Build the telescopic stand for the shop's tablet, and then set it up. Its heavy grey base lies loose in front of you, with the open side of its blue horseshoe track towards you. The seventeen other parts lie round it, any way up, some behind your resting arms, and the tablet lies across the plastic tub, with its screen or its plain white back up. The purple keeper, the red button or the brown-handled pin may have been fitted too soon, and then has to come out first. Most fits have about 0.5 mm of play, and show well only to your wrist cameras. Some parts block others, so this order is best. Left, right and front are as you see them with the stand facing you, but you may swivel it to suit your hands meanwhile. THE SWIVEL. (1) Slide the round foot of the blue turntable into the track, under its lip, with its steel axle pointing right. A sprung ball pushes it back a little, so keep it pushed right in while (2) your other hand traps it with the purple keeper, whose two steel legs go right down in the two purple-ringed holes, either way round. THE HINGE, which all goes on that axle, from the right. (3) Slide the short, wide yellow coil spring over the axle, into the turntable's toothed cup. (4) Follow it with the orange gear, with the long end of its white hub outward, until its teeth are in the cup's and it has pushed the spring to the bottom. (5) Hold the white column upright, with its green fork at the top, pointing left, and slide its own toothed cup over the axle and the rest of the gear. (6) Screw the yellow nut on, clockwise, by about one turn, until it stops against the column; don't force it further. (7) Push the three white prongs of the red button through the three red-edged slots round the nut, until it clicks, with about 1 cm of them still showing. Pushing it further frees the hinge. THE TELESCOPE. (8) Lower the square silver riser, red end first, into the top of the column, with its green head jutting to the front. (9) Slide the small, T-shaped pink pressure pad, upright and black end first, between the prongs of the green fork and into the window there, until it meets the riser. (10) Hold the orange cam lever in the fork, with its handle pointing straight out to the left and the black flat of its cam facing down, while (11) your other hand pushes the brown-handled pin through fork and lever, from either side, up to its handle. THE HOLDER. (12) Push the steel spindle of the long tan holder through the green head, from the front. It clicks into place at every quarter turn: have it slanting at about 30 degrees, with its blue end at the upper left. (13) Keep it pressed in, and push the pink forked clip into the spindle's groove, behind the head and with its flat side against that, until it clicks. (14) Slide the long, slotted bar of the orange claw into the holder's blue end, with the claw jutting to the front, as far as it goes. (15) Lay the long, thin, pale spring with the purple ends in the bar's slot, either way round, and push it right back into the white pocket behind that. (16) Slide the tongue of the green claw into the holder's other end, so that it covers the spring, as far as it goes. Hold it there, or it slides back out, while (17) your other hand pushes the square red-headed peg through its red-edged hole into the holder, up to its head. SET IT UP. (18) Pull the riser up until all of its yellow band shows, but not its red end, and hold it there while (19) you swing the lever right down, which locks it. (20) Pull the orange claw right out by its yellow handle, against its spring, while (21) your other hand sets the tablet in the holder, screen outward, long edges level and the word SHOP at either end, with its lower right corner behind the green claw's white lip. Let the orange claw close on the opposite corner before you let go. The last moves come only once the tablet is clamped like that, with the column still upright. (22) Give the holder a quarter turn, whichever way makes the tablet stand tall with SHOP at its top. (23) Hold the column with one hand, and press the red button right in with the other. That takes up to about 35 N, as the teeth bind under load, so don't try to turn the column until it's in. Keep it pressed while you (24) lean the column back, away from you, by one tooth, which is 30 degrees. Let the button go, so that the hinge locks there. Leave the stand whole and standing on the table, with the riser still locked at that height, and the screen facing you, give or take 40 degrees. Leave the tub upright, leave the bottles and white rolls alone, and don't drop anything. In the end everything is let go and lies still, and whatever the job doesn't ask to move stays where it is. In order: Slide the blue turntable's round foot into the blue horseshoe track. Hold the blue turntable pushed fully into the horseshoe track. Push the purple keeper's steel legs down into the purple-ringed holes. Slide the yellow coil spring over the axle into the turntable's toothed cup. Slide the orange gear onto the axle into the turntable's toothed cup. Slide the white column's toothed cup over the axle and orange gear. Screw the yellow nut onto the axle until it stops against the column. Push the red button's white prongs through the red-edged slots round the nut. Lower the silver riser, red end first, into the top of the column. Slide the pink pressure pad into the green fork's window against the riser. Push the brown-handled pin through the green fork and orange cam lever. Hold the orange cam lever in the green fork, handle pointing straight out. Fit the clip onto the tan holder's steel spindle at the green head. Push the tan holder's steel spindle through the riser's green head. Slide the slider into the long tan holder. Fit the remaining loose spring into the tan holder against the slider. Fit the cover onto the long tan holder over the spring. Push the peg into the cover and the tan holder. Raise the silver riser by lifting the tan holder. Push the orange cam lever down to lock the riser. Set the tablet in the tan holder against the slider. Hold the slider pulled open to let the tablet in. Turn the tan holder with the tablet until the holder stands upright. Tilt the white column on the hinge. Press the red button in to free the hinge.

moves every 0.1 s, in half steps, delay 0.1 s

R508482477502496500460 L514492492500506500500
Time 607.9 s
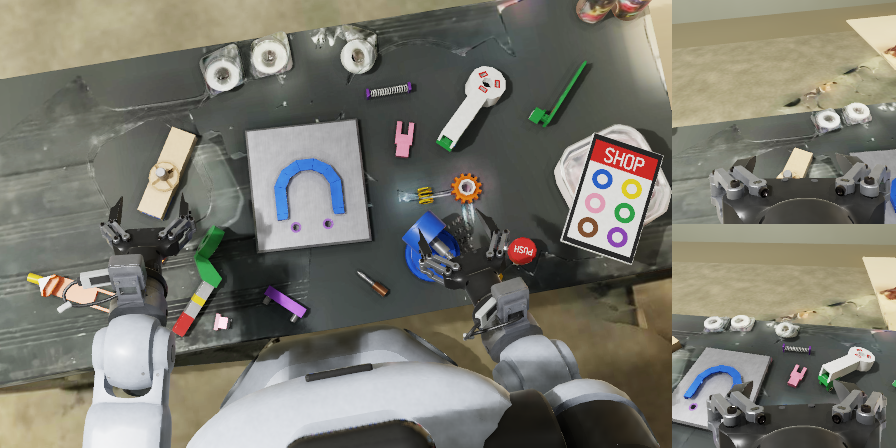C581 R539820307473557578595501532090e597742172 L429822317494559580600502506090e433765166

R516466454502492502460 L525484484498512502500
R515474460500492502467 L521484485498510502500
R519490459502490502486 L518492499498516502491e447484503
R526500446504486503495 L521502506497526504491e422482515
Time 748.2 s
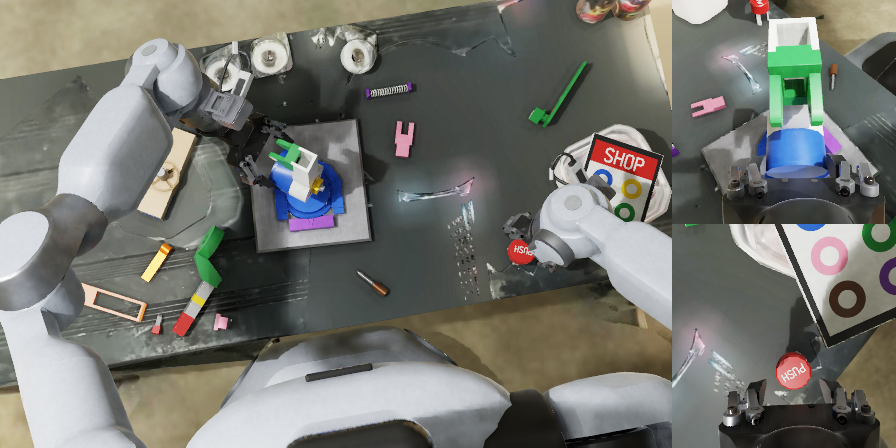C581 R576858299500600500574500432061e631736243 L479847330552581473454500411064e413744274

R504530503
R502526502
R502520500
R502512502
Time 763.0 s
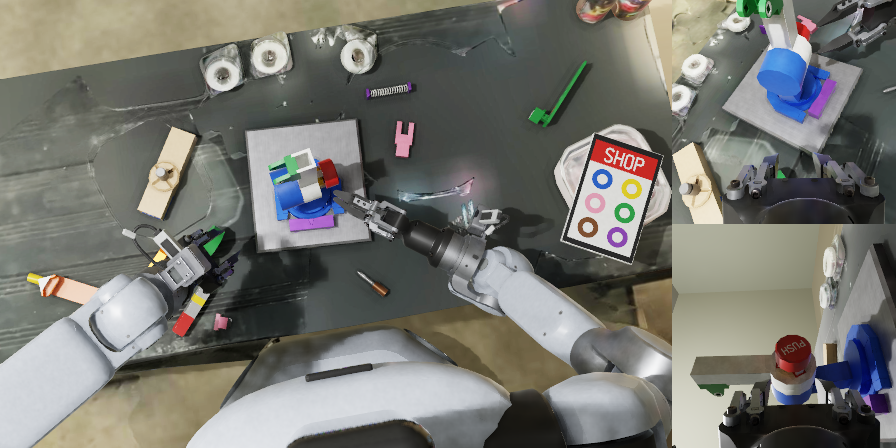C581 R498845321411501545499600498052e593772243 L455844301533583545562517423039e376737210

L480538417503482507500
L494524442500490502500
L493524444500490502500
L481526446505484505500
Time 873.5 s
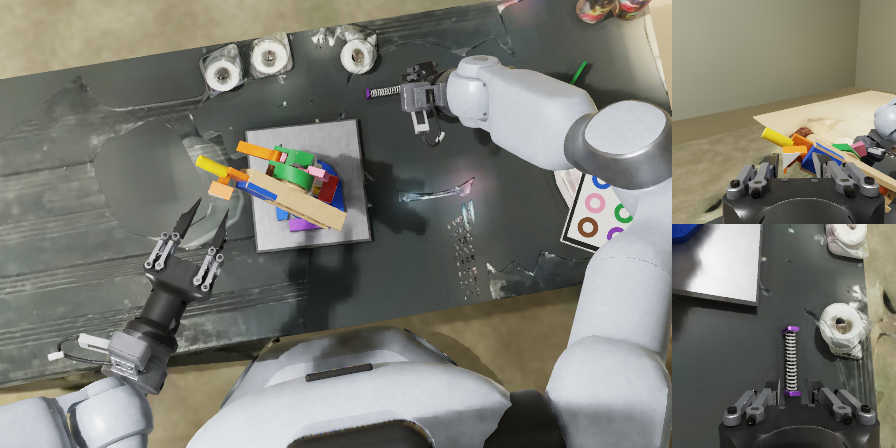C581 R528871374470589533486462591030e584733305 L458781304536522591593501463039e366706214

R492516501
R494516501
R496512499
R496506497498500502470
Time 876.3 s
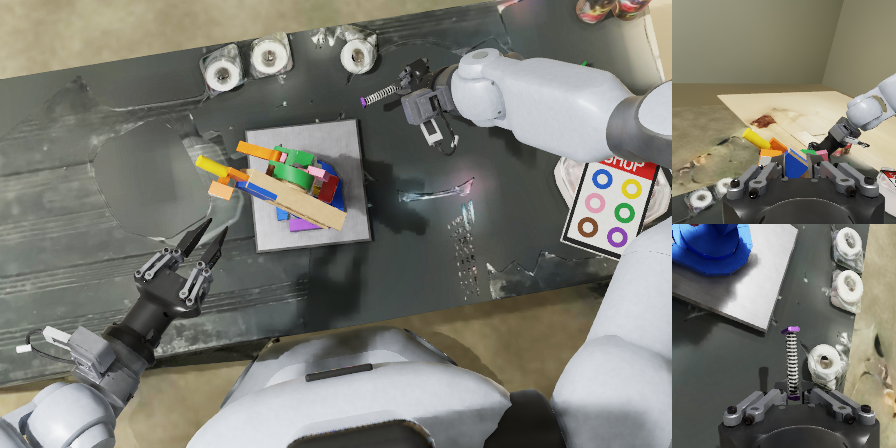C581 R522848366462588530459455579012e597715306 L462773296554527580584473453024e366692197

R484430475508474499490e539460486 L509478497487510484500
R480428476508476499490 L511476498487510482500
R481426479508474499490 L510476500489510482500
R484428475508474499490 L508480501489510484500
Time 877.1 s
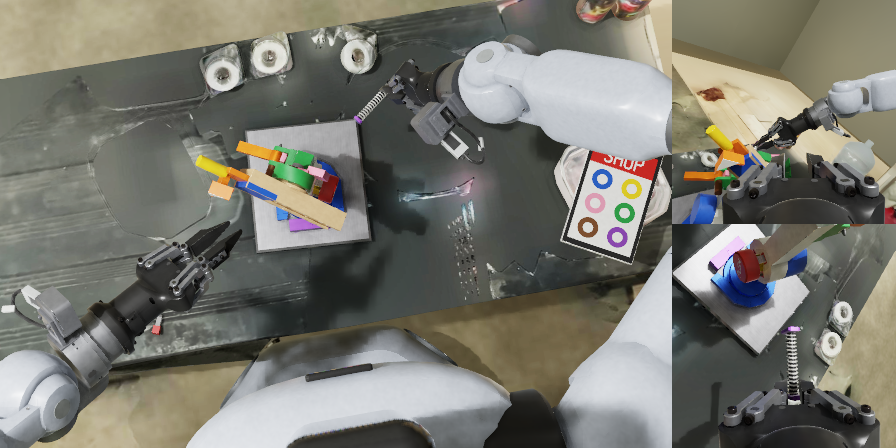C581 R516821355455586524432449553012e608697302 L468764294573525564564443449024e368689191

R484430475509476497490e528472478 L508482501487510484500
R480428474508476499490 L512480500487512482500
R476426474510474500490 L510482502489510484500
R482430475511474498490 L510484502487510484500
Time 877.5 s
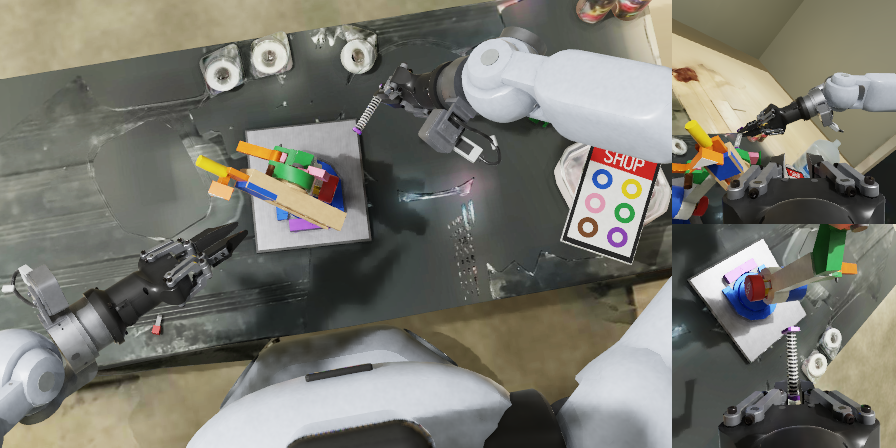C581 R513809350453586521424448540012e612692298 L470761293580522556554432451024e368690192

R481432468509474497490 L512482500487510484500
R483434471508474499490 L510482502487510484500
R481434468508474499490 L512482500487510484500
R481436468509476497490 L512484502489510484500
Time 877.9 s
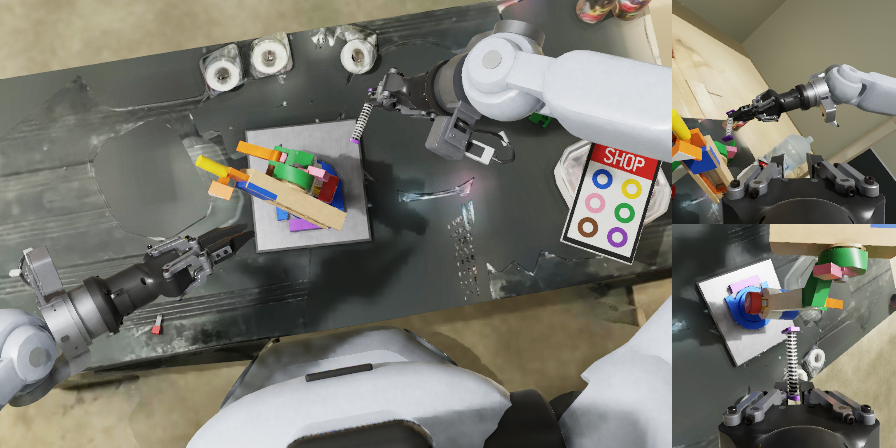C581 R510796344451585517417448522012e615686295 L473757292586517548541420455024e367691195

R479434468509476497490e518488481 L512484502489510484500
R477434466510474500490e518492481 L521490508492508488500
R475434465510474500490 L532492514495506491500
R476438463509474497490 L539490511495504493500
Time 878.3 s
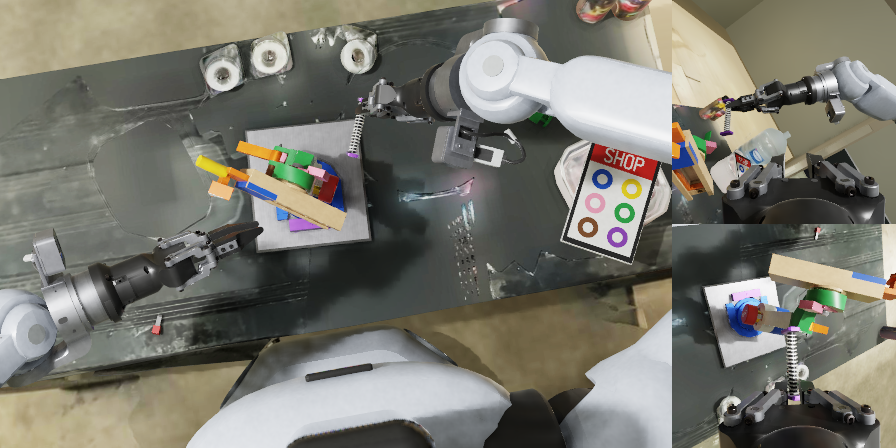C581 R506784336450586513414449504012e617682292 L477754293590511541529414459024e366694200

R474436463510474500490 L521496508
R472440461510474500490 L508496501
R473444457508474499490
R471448455509474497490
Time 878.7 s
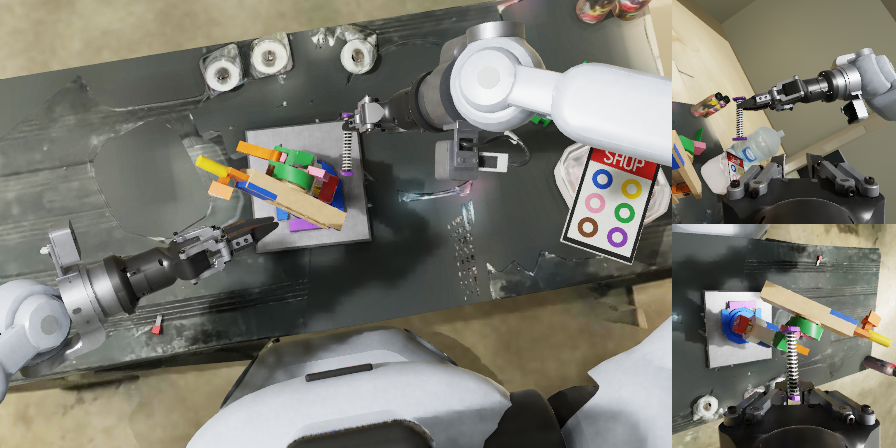C581 R501772326449586508415451483012e618678290 L480754294591510540527413460024e365696204

R470450452511474498490e496490501
R468452448510474500490e495492503
R468454448508474499490
R472458453509474497490
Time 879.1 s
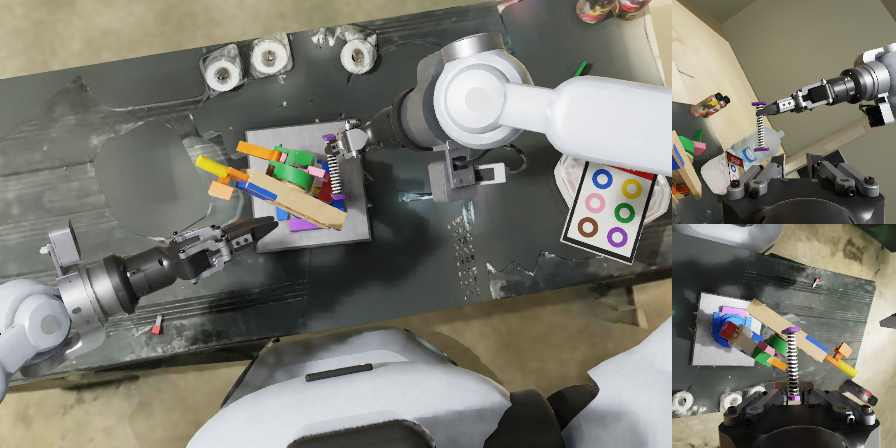C581 R495763316449586503419454465012e616674291 L480753294591510540527413460024e365696204

R474462461508478499490
R481472470506484499490
R484478477504490499490
R485480481502494500490
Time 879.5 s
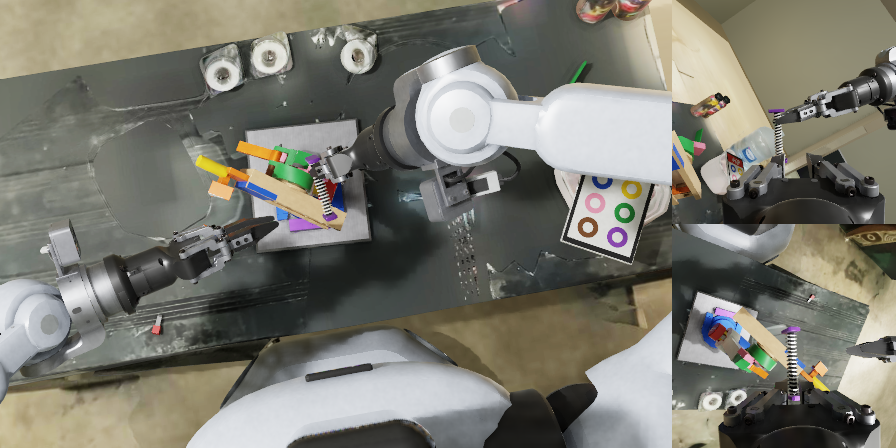C581 R491758310450587501423456455012e614671292 L480753294591510540527413460024e365696204

R489482484502496500490
R492484488
R492486488502496500490
R491488490
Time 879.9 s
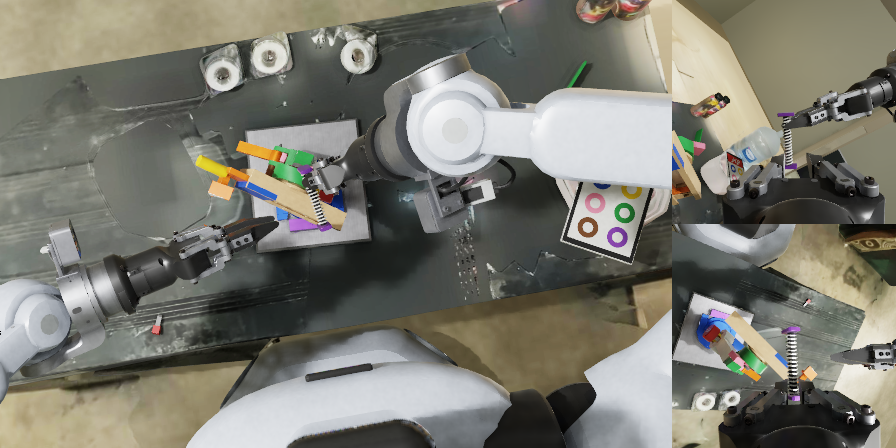C581 R490755306450587500424456452012e613669292 L480753294591510540527413460024e365696204

R491488490502496500490
R493488491
R495490493
R496494497
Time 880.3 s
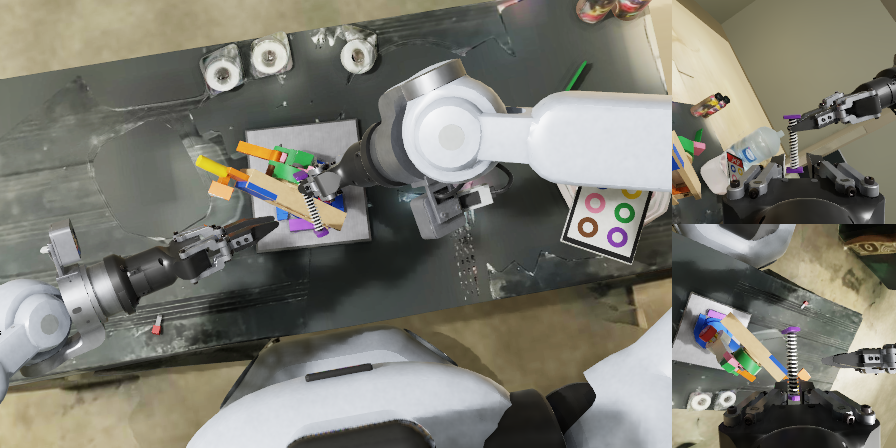C581 R488754304450587500424457451012e612668293 L480753294591510540527413460024e365696204

R498496502
R498496502
R498496502
R498496502
R498496502
R498496502
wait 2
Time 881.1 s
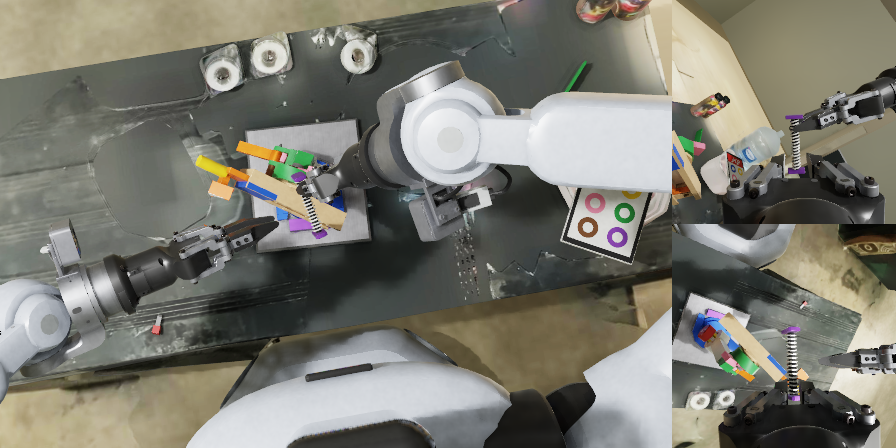C581 R488753304450587500425457450012e612668293 L480753294591510540527413460024e365696204

hold
L519500509498498500500
L533500518498496502500
L536496514500496502500
L527496511
L521498510
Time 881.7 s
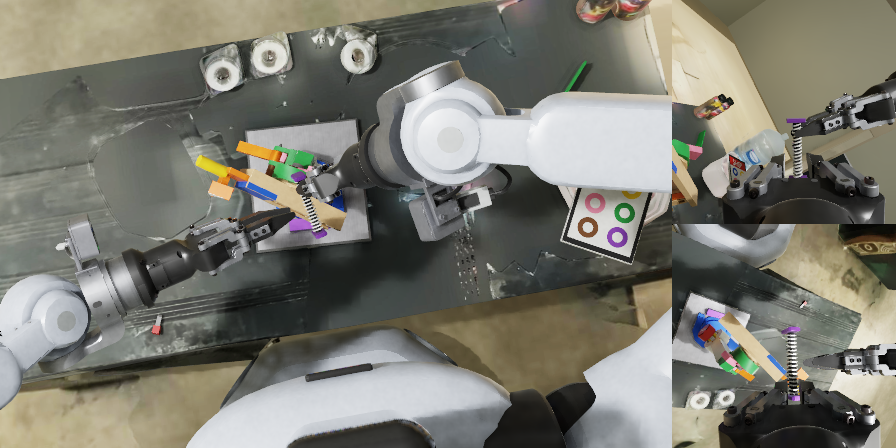C581 R488753304450587500425457450012e612668293 L486754297590512542529412462024e365698209

L517500509
L511500508
L511500506
L511502508
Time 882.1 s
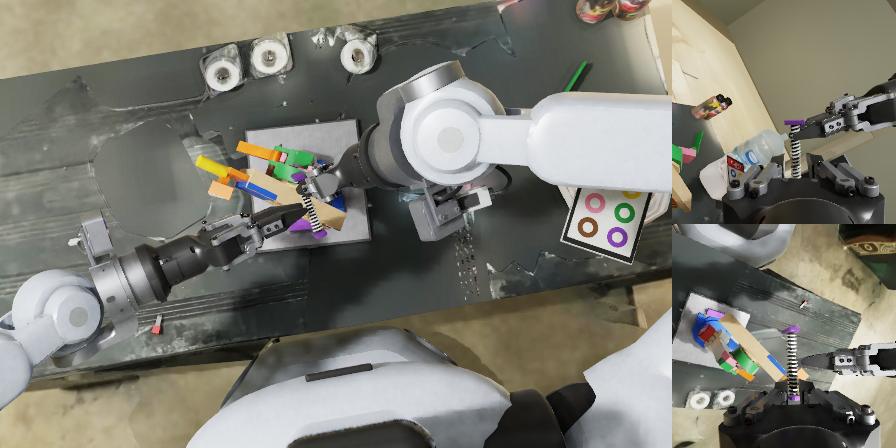C581 R488753304450587500425457450012e612668293 L489754299590512542529412462024e365700212

L513502506
L511502508
L507502505
L502502502500498500476
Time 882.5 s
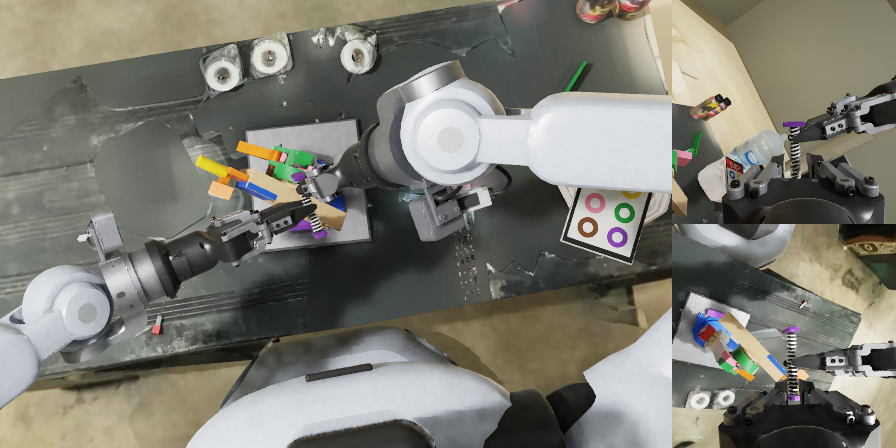C581 R488753304450587500425457450012e612668293 L491754300590512542529412462024e365701214

L498502502500498500476
L500500500500500500486
L500500500500500500490
L498500500500500500490
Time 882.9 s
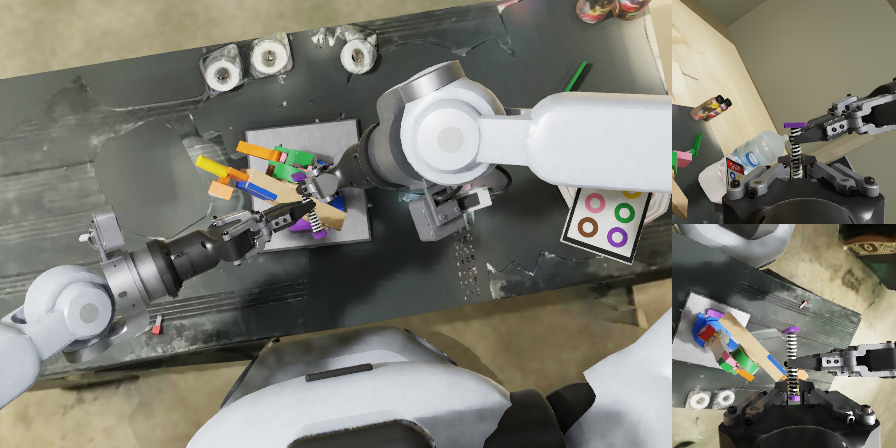C581 R488753304450587500425457450012e612668293 L492754300590512542529412462011e365701215

L498500500500500500490
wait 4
R500500502502498500514
R500500502502498500509
R502502500500500500507
hold
hold
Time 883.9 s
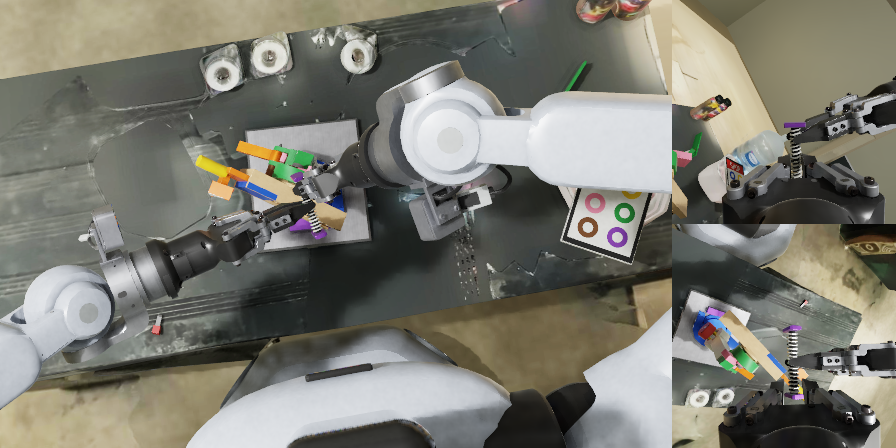C581 R488753304450587500425457450020e613668292 L492754300590512542529412462011e365701215

hold
R508488499
R516474499
R520464501
R518462501
R510478502
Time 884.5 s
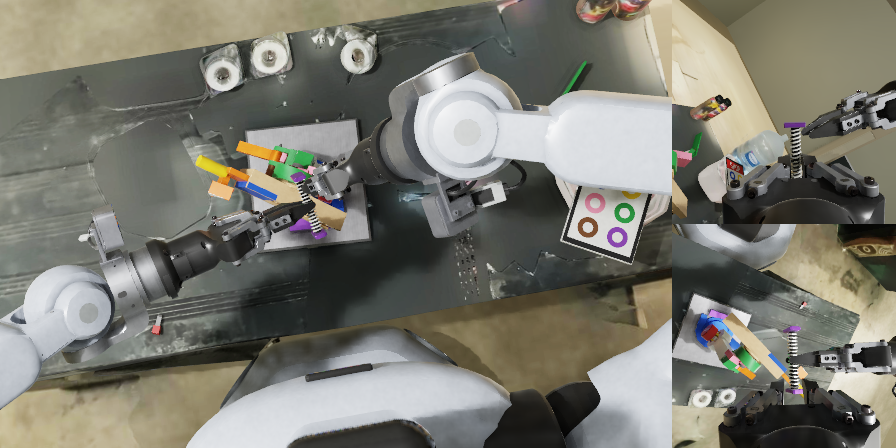C581 R491747304450587499425457450020e615667289 L492754300590512542529412462011e365701215

R504492503
hold
hold
L479506490500494500490
L459510481500490500490
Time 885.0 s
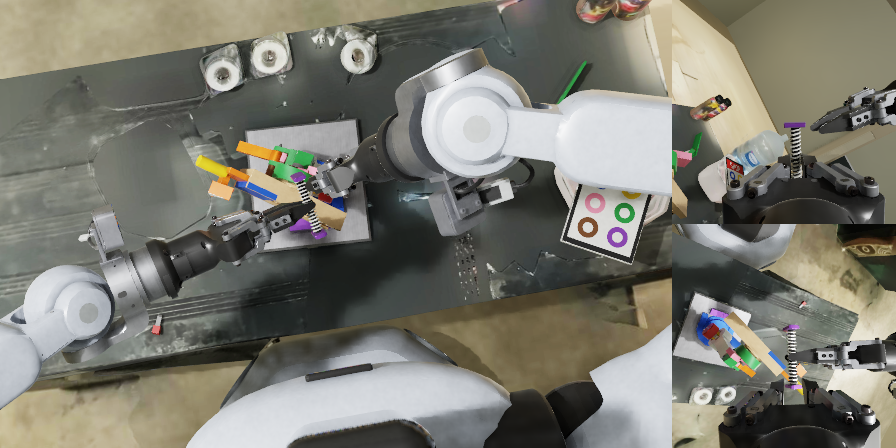C581 R492746304450587500425457450020e616666288 L490754300589511544530413461011e365700213

L465534480500482498490
L480552486504474499490
L493570483502468498490
L497574483502466498490
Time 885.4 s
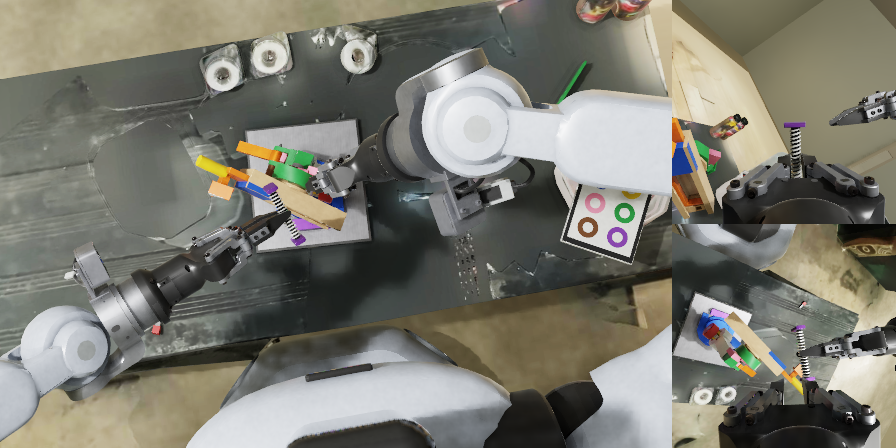C581 R492746304450587500425457450020e616666288 L483761298581510558536414463011e365700209

L503550484498482498490
L500554486498480498490
L492562497506468499490
L503556484500480500490e512560514
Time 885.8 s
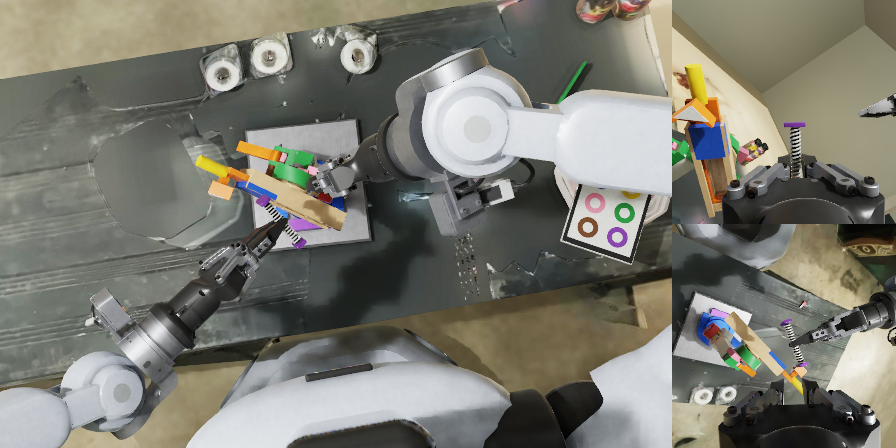C581 R492746304450587500425457450020e616666288 L482773297565506575543415469011e367710215

L502556488498480500490e517570497
L494560501504468499490
L501552492502480498490
L488558500502472498490e552598385
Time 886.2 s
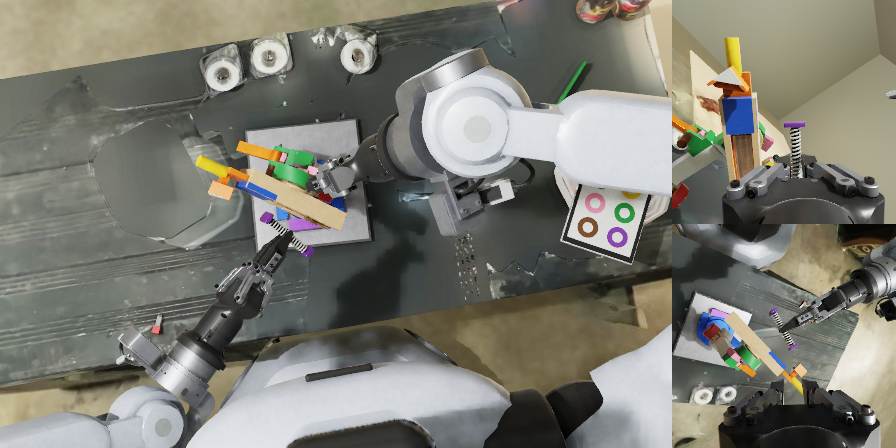C581 R492746304450587500425457450020e616666288 L483783295555505583546415474011e372727210

L487564502504466501490
L490554498500474498490e565580393
L486548502498480500490
L490538509502484500490
